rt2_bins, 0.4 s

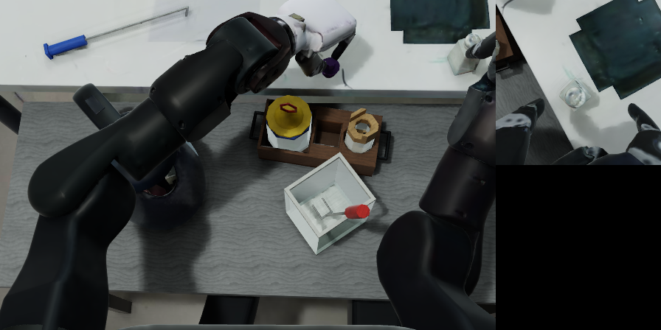R 593 -245 98, 19 30 -93, 88 -47 3, 79, tips -1 85 171, -5 179 178, -10 98 117, -31 99 119, -48 100 120. L 561 -38 70, -1 1 -100, 68 -73 -1, 12, tips -7 115 157, -7 155 165, 8 110 110, 33 113 109, 41 115 111. Camera 148 -3 849, 31 9 -95, 5 -100 -8

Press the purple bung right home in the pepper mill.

0 128 128 128 128 128 128 15 128 128 128 128 128 128 128 128 128 128 128 128 128 128 128 94 103 135 127 128 106 253 128 128 128 128 128 128 128 128 128 128 128 128 128 128 128
